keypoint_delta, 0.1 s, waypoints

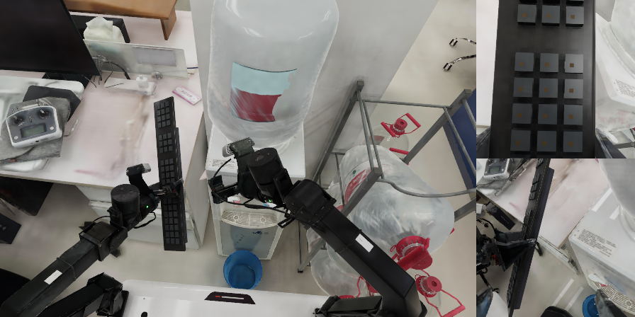R -21 613 348, -60 59 54, 79 32 52, 88. L -188 746 401, 43 42 80, 83 -53 -17, 81. Camera 932, 1 84 55, 100 -1 0

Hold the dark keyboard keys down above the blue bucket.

R468494520494500478486512482 L518498470482456505564423510
